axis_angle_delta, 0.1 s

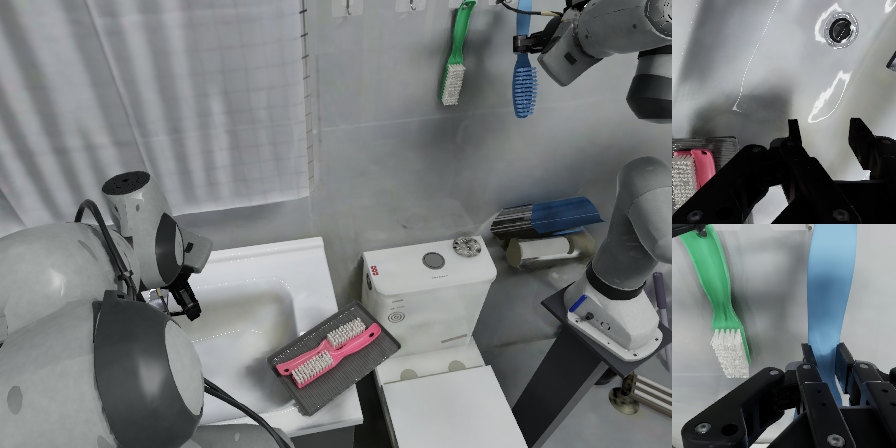R 309 -332 572, 80 -30 -52, -35 -94 0, 19. L 365 397 182, 2 -6 -100, 100 10 2, 41. Camera -257 423 966, 61 -36 -71, -51 -86 0

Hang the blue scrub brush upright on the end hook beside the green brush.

right position: 0.9 0.7 -1.6; rotation: 0.36 0.93 0.12 3.0; gripper: 0.0
left position: 0.0 0.0 0.0
